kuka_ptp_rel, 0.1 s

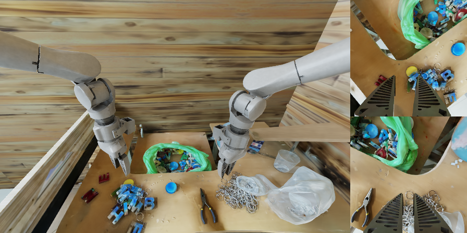R joints 48 -41 -139 -108 143 -49 -32, 269 -183 110, -1 1 -100, 49 -87 -1, 26. L joints -56 53 141 -113 -133 60 27, 257 247 154, 1 0 -100, -55 -84 0, 54. Base. Camera -114 22 645, 84 1 -54, 1 -100 0

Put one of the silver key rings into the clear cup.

R: PTP_REL {A1 0.01, A2 -0.03, A3 0.00, A4 0.00, A5 -0.16, A6 -0.10, A7 0.00}
R: GRIP(26.6)
L: GRIP(55.2)
